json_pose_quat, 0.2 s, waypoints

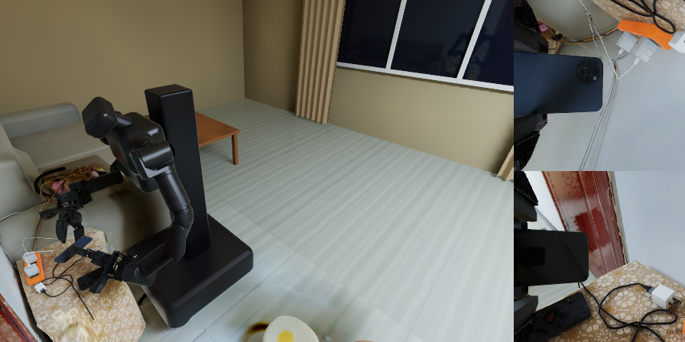R 349 -30 168, 36 76 -54, -41 -39 -82, 82. L 334 -11 167, 47 -87 17, 42 39 82, 71. Camera 359 1141 1065, -60 -61 -52, -72 70 0
{"right": {"position": [0.349, -0.030, 0.168], "rotation": [0.475, -0.833, 0.279, -0.055], "gripper": 0.082}, "left": {"position": [0.334, -0.011, 0.167], "rotation": [0.764, 0.553, 0.331, -0.033], "gripper": 0.071}}

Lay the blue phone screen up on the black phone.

{"right": {"position": [0.354, -0.023, 0.162], "rotation": [0.476, -0.831, 0.281, -0.056]}, "left": {"gripper": 0.029}}
